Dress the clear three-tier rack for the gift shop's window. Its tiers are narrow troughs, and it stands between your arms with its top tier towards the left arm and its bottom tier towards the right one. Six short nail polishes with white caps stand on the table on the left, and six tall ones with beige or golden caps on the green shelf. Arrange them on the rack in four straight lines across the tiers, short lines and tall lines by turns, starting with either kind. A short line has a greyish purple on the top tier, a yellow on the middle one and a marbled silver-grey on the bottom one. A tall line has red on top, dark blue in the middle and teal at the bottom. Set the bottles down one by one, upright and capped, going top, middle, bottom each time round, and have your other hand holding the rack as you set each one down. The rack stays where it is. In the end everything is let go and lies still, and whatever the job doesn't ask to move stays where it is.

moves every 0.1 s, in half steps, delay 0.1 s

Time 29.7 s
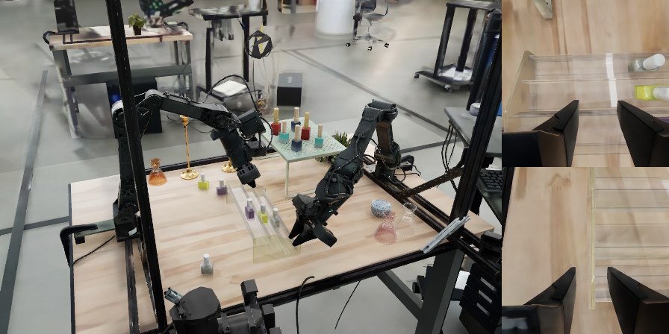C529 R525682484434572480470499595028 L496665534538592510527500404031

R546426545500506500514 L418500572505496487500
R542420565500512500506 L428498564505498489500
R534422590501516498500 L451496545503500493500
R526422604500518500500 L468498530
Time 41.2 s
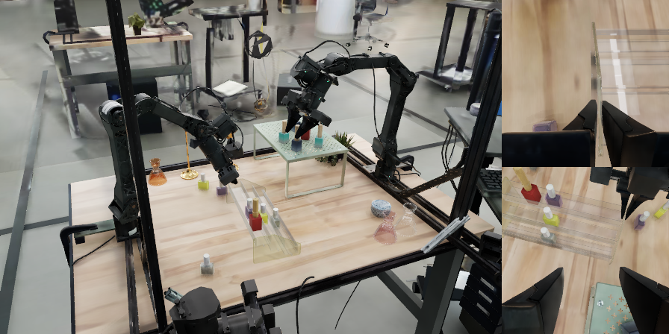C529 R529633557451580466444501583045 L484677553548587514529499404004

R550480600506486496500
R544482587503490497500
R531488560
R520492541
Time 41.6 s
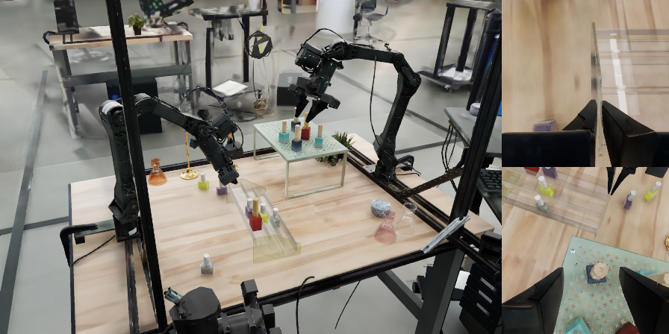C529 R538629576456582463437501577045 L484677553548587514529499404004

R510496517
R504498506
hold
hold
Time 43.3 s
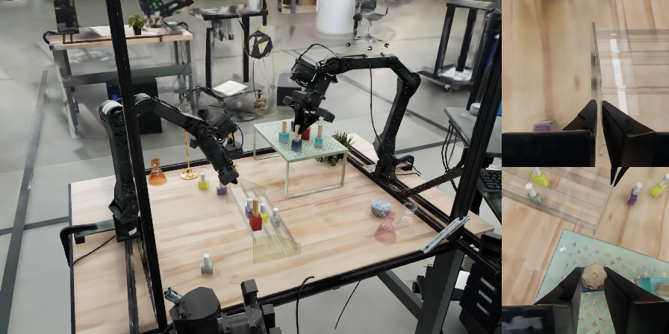C529 R534641574457582462434500575017 L484677553548587514529499404004

R500502500501500498484
R500502500501500498484
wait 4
R500486500
R500472500
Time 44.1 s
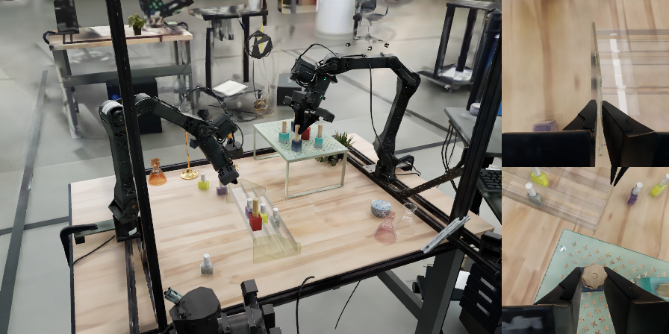C529 R534641575457582463434500575017 L484677553548587514529499404004

R497466486499502502490
R491466468
R482476434497508501490
R474486411498512499490
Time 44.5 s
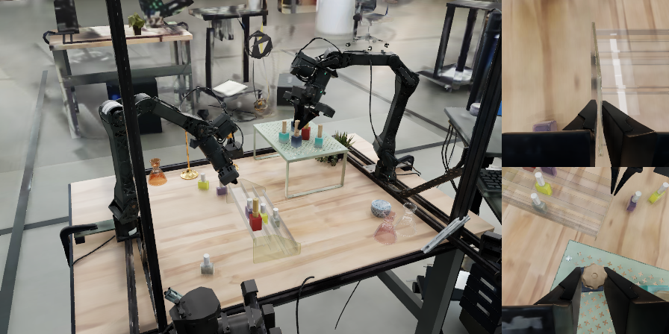C529 R533635570457582463435500576017 L484677553548587514529499404004

R465502386496518498490
R461512374497522501490
R463528370497526501490
R466534373496530500490
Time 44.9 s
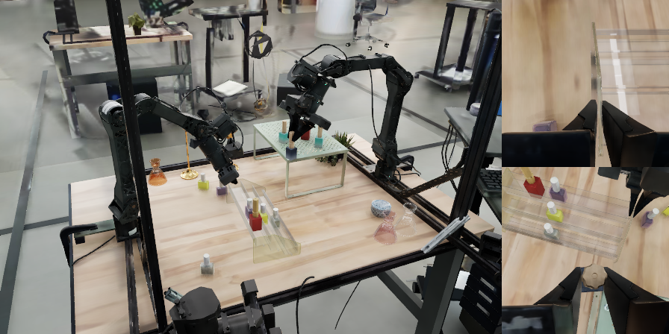C529 R526637547453583469446500584017 L484677553548587514529499404004

R463546379496530498490
R463554381498530499490
R461556380497526501490
R457554383497524501490
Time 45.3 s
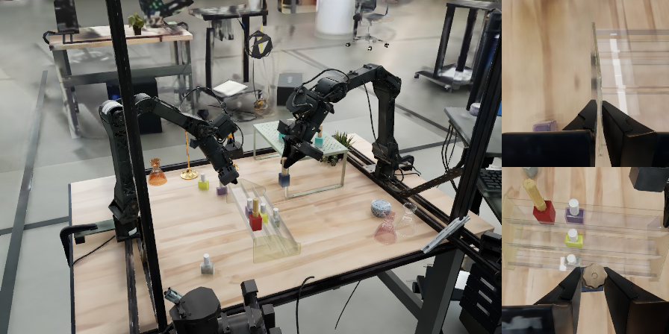C529 R519648523448583480463500593017 L484677553548587514529499404004

R461544395497520501490
R465540408498514499490
R473526435498508499490
R481516457
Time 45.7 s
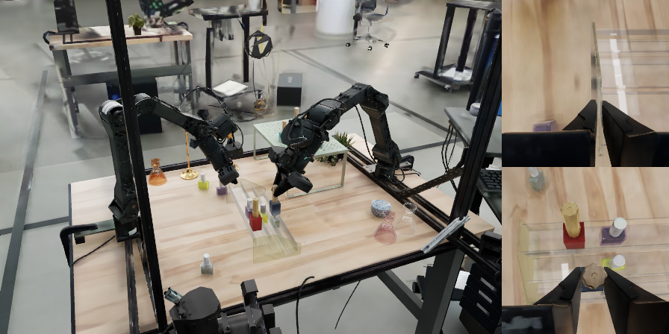C529 R512658503446583486475500597017 L484677553548587514529499404004

R491506481
R497498492
hold
hold
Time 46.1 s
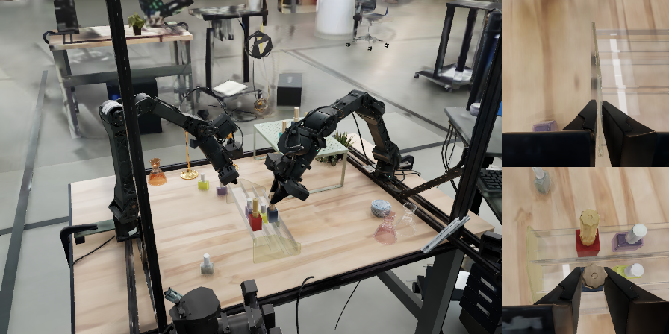C529 R510660500446583486475500597017 L484677553548587514529499404004

hold
R496506498
R491518496
R491532496
R495544496
R498538499
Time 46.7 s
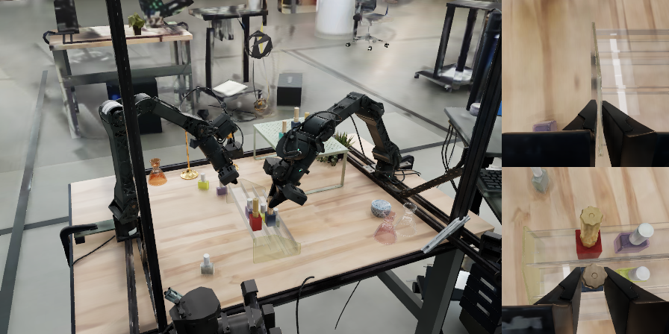C529 R509664499446583486476500597017 L484677553548587514529499404004

R500532500
R501522498
R498516499
R500506500
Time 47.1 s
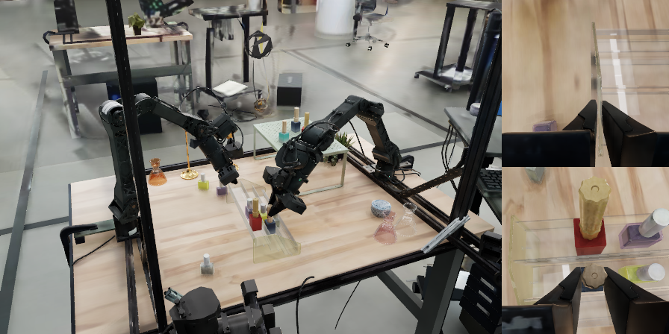C529 R509670499446583486476500597017 L484677553548587514529499404004

hold
hold
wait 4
R500500500500502500515
R501500498500502500515
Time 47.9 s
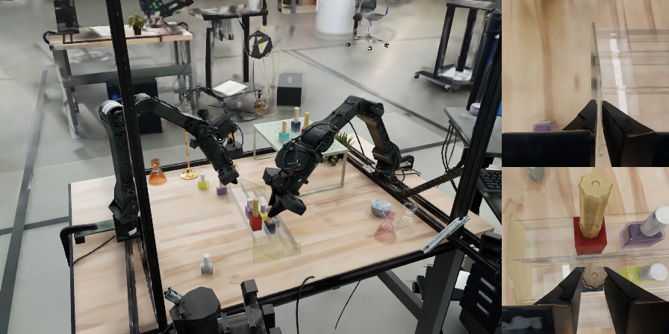C529 R509671499446583486476500597017 L484677553548587514529499404004

R501498498500500500513
hold
R504488502
R507474503
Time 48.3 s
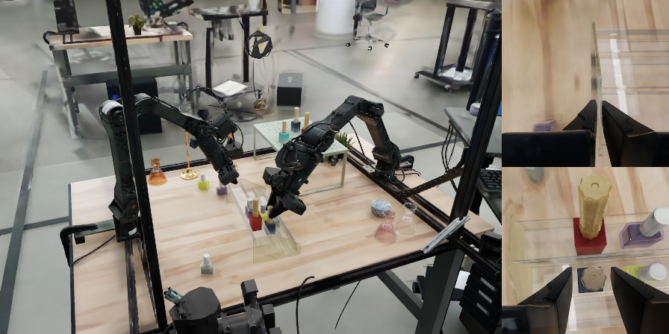C529 R509670499446583487476500597031 L484677553548587514529499404004

R511468505
R511464505
R515466526500498500515
R517468548500498500515
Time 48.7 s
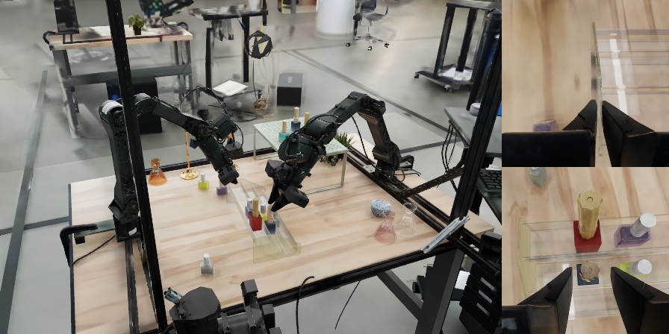C529 R511664500446583486476500597033 L484677553548587514529499404004

R519460579501496498509
R524452599503492499500
R528446615503490499500
R530448621503488497500
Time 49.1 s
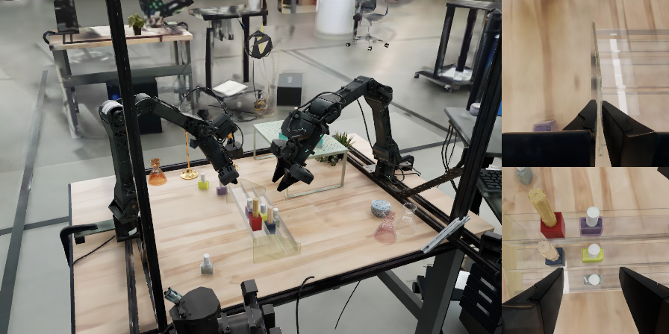C529 R515655517447583484472500596045 L484677553548587514529499404004

R527448624503486497500
R526452625503484497500
R525456627503484497500
R525462629504484495500
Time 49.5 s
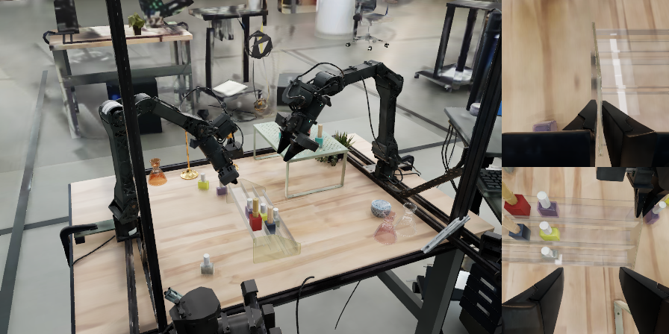C529 R520644541450584480463500593045 L484677553548587514529499404004

R522464630504484495500
R522466630503484497500
R523468633503486497500
R523468633503488497500
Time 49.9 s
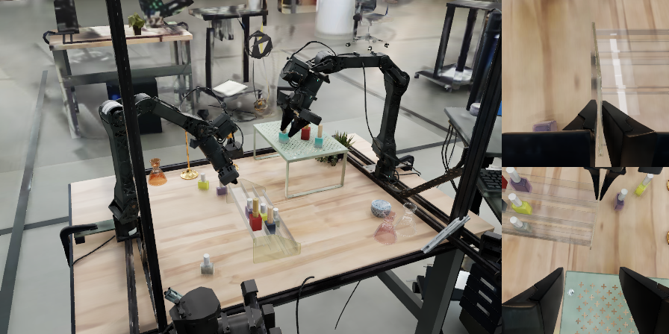C529 R524637568455586476454500589045 L484677553548587514529499404004

R523472618503490497500
R522476604503492499500
R514484571
R510490549
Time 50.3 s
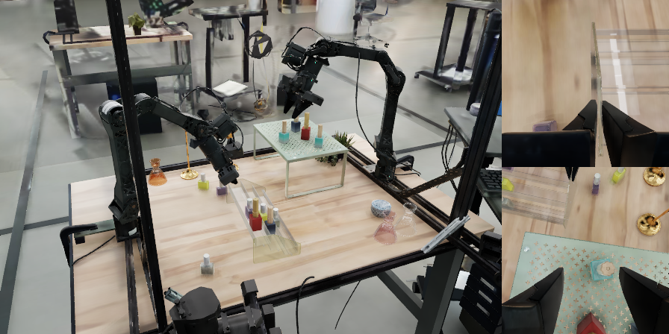C529 R529631590457587474448500585045 L484677553548587514529499404004

R504496521
R501498507
hold
hold
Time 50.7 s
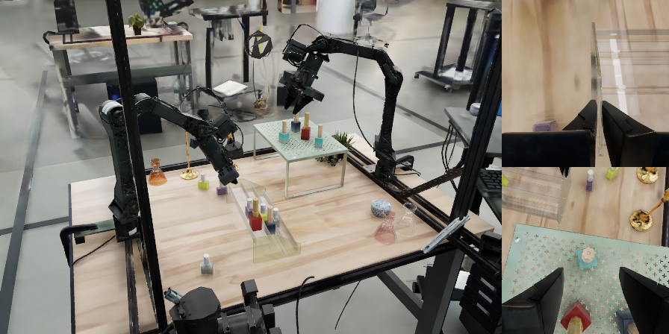C529 R529630594457586474448500585045 L484677553548587514529499404004

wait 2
R497512497
R492520492
R485538489501500498486
R480550490500500500486
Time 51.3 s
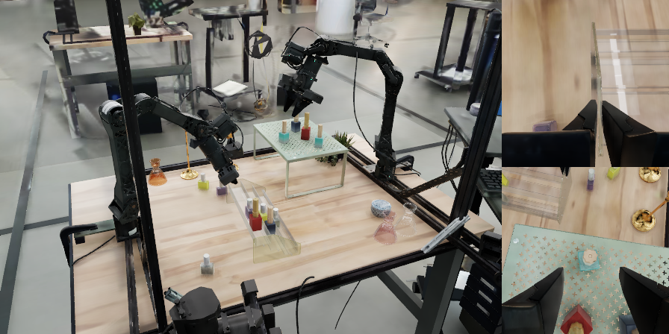C529 R528633593458587473448501585043 L484677553548587514529499404004

R480548490500500500492
R484540491
R488528493
R490524494
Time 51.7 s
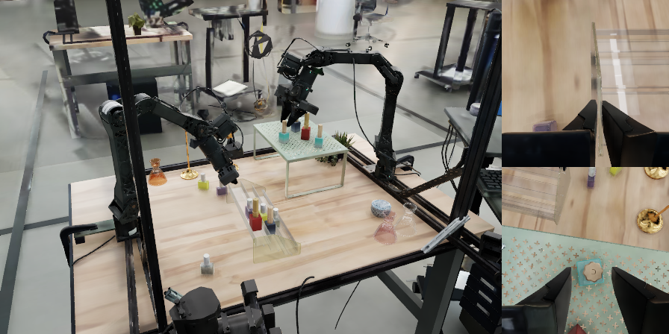C529 R525642591458587474448501585032 L484677553548587514529499404004

R495512496500500500468
R498504499500500500468
R500500500500500500480
R502500501500500500485
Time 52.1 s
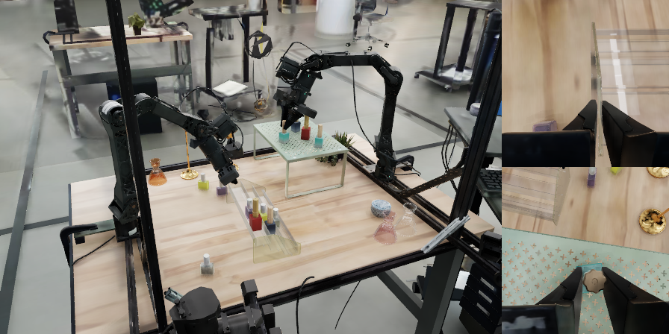C529 R524644591458587474448501585015 L484677553548587514529499404004

R500500500500500500485
R500502500500500500485
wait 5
R502486501
R502470501
R500462485
R497464471500502500490
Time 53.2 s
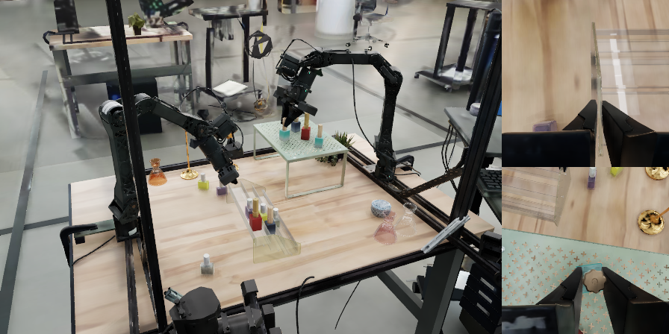C529 R524640591458587474448501585015 L484677553548587514529499404004

R496474436500506500490
R496484410497508501490
R497498382497512501490
R496508368497514501490
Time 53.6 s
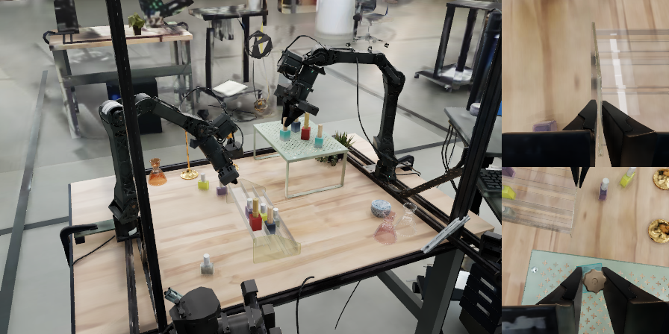C529 R524636576457587475451501587015 L484677553548587514529499404004

R498518363498518499490
R499522366496520498490
R498532367496520498490
R498538369497520501490
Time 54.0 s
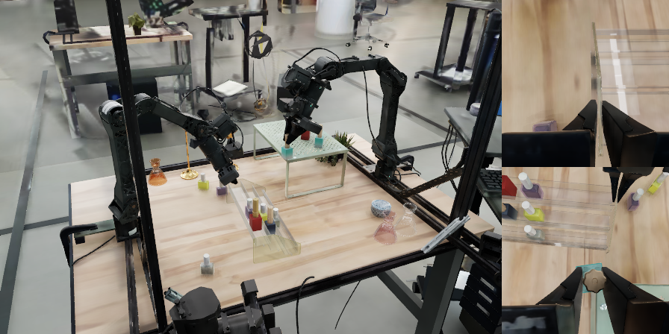C529 R524641549455587480462501592015 L484677553548587514529499404004

R494550372497520501490
R492560378498518499490
R486570382498516499490
R485574384497516501490
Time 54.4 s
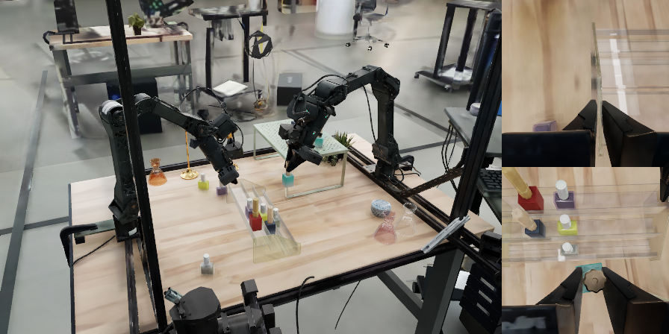C529 R523652525453587487474501597015 L484677553548587514529499404004

R485570399497514501490
R485562411498510499490
R488542439
R493528458
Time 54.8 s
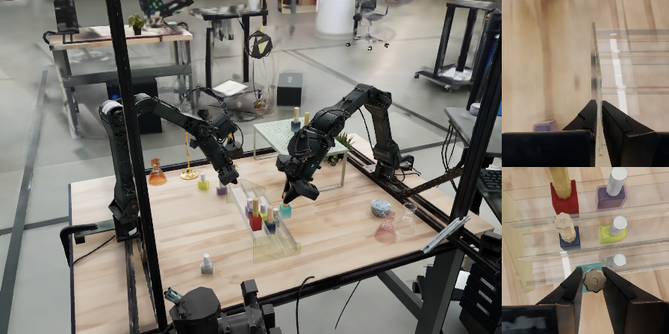C529 R520666506452587491482501598015 L484677553548587514529499404004

R495510481
R497500492
hold
hold
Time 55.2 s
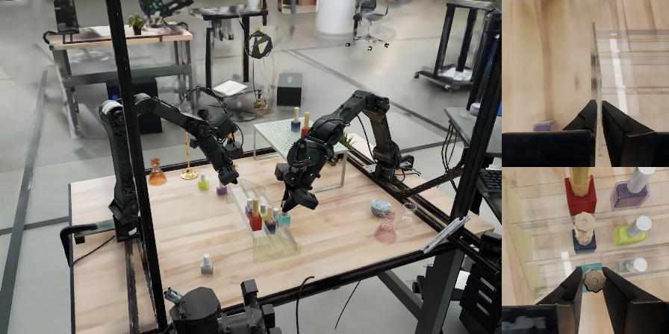C529 R519669502452587491482500598015 L484677553548587514529499404004

hold
R495508496
R492518494499502502490
R491534496
R494544498
R498540499
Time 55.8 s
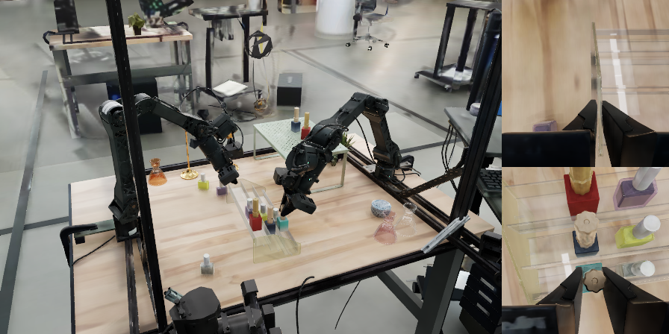C529 R518673502451587491483501599015 L484677553548587514529499404004

R501532498
R500522500
R498518499
R500510500
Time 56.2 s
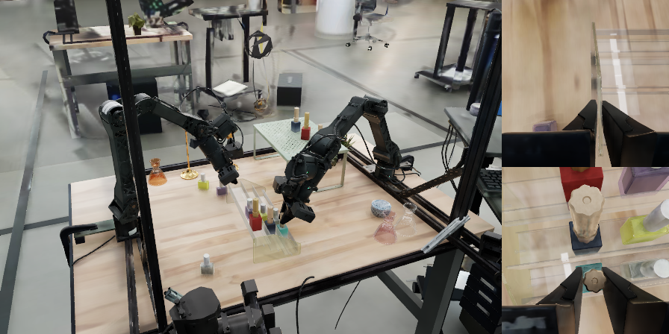C529 R518679502451587491483501599015 L484677553548587514529499404004

hold
hold
hold
R500500500500500500517
R500500500500500500517
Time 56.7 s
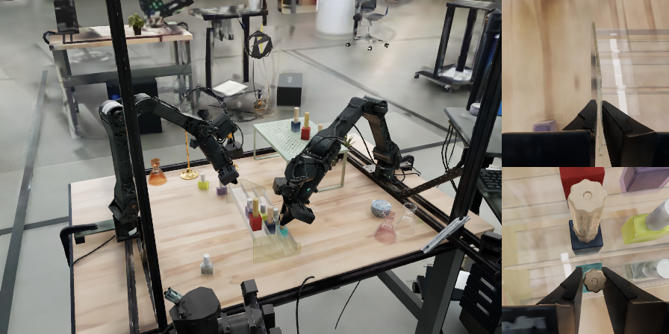C529 R518680502451587491483501599016 L484677553548587514529499404004

R500500500500500500515
hold
R502488501
R506478500
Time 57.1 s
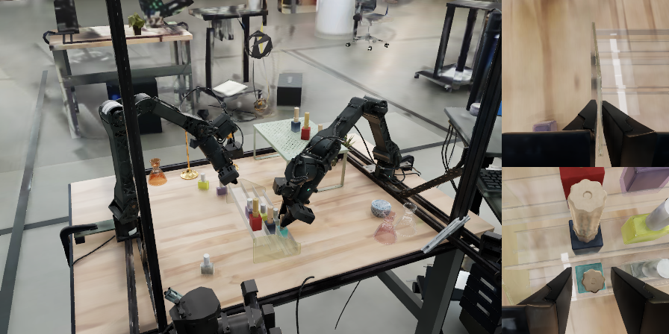C529 R518680502451587491483501599031 L484677553548587514529499404004

R513464501
R513456499
R524462488500496506500 L500500500500500500523
R531468476497492512500 L499498502500500500523
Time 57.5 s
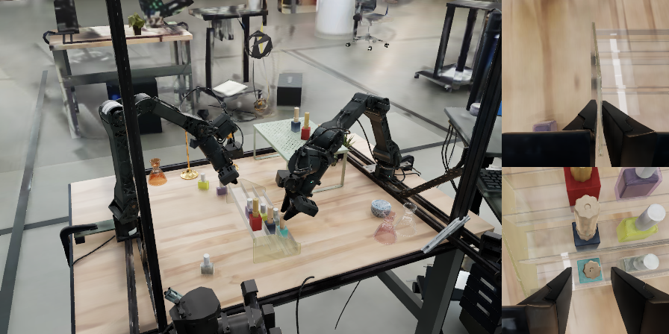C529 R520673502451587491483501598031 L484677553548587514529499404006

R539486462496490520500 L500498500500500500517
R539500453495488524500 L500500500
R538516449494488526500 L494490498
R539524447495488524500 L488478497
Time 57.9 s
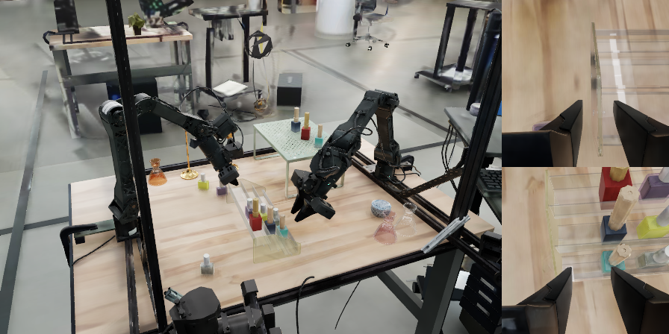C529 R528671494440578484475501597031 L484676553547587513529499404025

R528522459498492516500 L484464496
R518516471498496510500 L481456494
R507510488 L478460502500512506516
R502504496 L474470511498524510516
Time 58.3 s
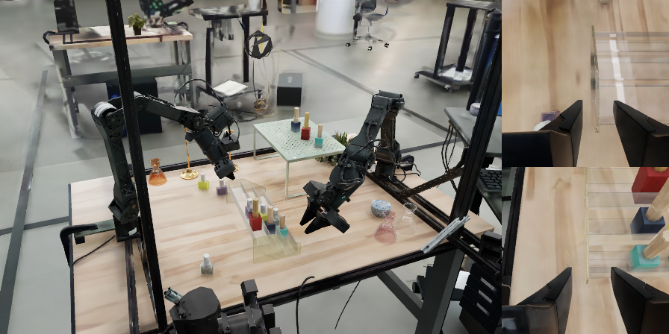C529 R533674486433571479470500595031 L481670553547587513528499404028

L469484524499544517514
L464496529499556523506
L466508536502566527500
L470518537504570528500
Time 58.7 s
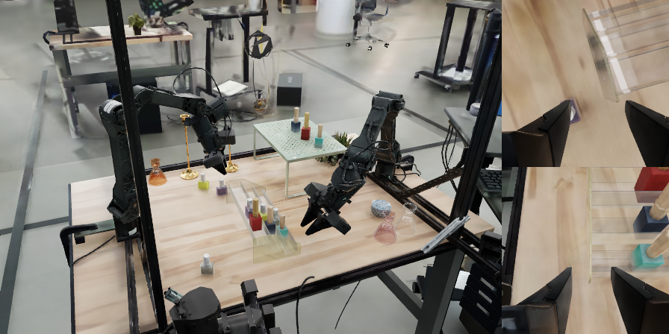C529 R533675486433571479470500595031 L475667557537593498497499400045

L477522536505560524500
L482522534508550518500
L487522527505530513500
L490518520503520508500
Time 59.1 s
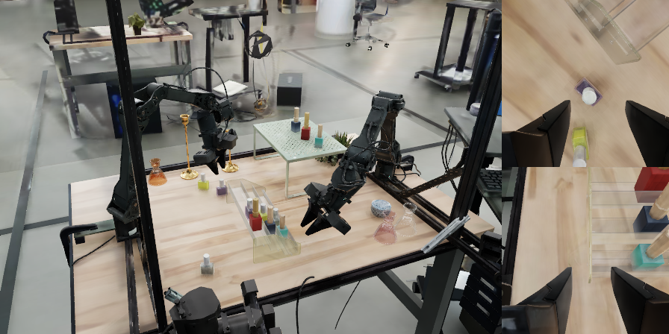C529 R533675486433571479470500595031 L471672564521597489459499409045

L494508510503508503500
hold
hold
hold
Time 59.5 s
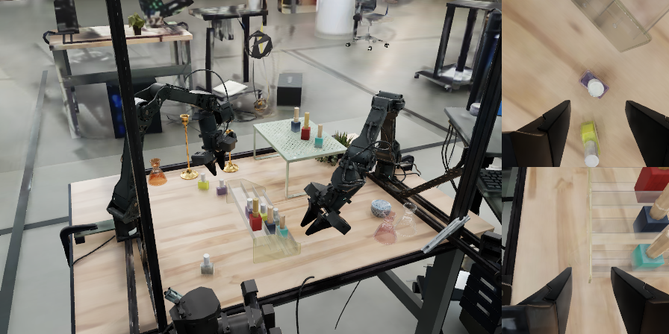C529 R533675486433571479470500595031 L469674565518598490454499411045

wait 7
R488512497500498500492 L503516497
R477526493501500498492 L508530497
R466536488500500500495 L510546496500500500487
R459540485 L512554496500500500487
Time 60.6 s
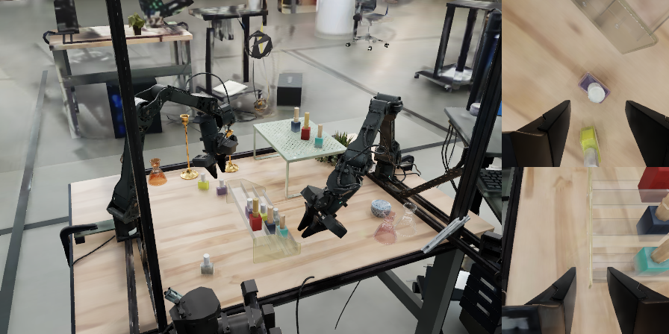C529 R530678485433571479470500595024 L470677565518598490454499411043

R466534488 L509546495500500500491
R475524492 L506532496
R489510495500500500476 L504514500500500500467
R497502497500500500476 L502506501500500500468
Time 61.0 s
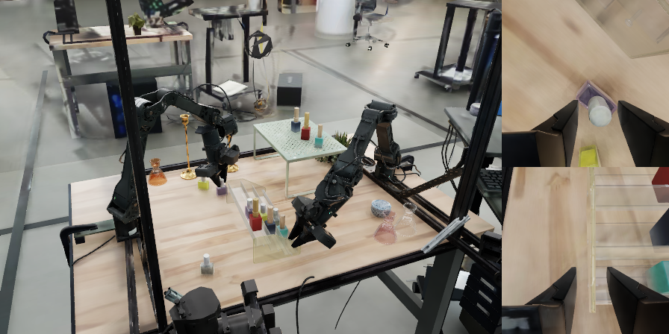C529 R524684483433571479470500595018 L472685564518598490454499411026

R500498500500500500488 L502500501500500500481
L500500500500500500485
L500500500500500500485
L500500500500500500485
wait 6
L498486499
L500470500
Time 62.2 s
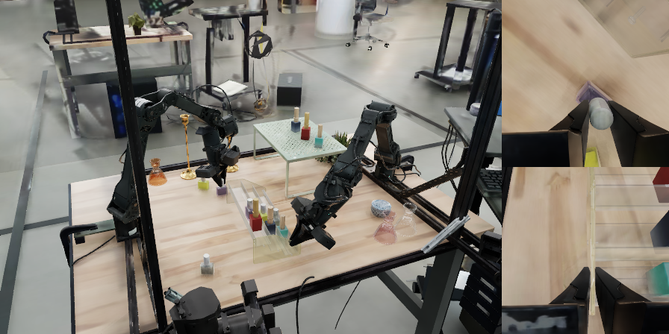C529 R524685483433571479470500595004 L472685564518598490454499411015

L502448501500482500490
L503434499500466500490
L508424492499446497490
L509422489499432497490
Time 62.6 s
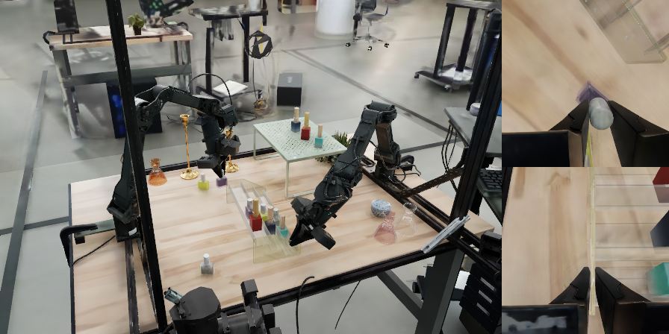C529 R524685483433571479470500595004 L472675564519598493468499405015

L517428481498422499490
L519434475498418499490
L527450461498418499490
L532462455501418498490
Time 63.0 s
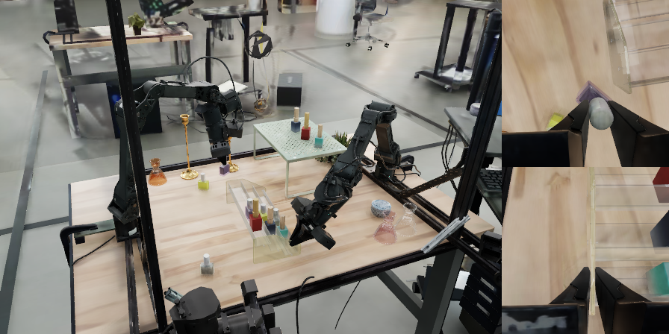C529 R524685483433571479470500595004 L476661560520598503521499402015

L536484444498420499490
L539496438498420499490
L538506440498432499490
L534512443500446500490
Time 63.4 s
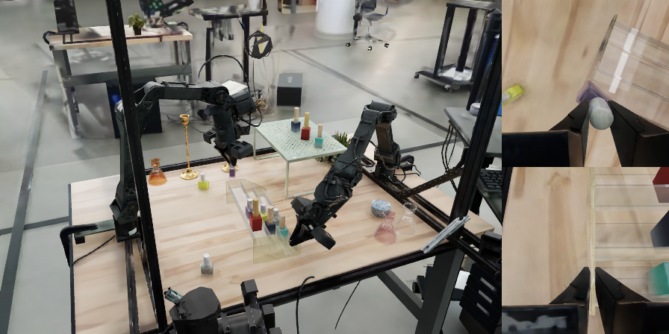C529 R524685483433571479470500595004 L483658549514598513569499428015

L526512459500466500490
L519508469500480500490
L508504486500492500490
L504502495
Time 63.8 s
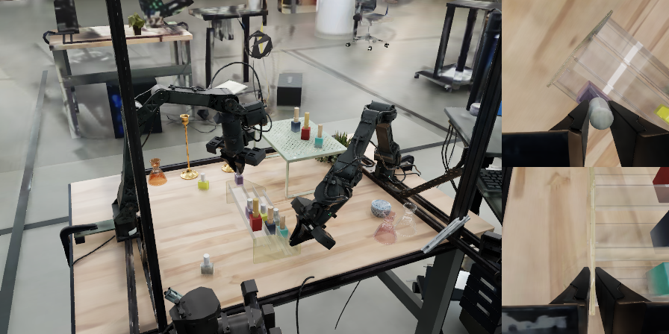C529 R524685483433571479470500595004 L487660541511598516584500445015

hold
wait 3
L500516500
L498532499
L499546497
